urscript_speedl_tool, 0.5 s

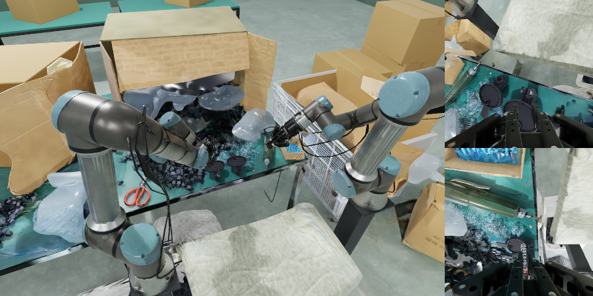R 221 866 1003, -71 70 -9, 19 6 -98, 10. L -54 905 925, 50 86 11, -65 45 -62, 27. Camera 1005, 0 66 75, 100 0 0

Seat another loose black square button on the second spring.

speedl(in_tool([0.000, 0.000, 0.000, 0.00, 0.00, 0.00]), a=5) # right
rq_move(255) # right
speedl(in_tool([-0.040, 0.157, -0.033, 0.03, 0.48, -1.41]), a=5) # left
rq_move(176) # left
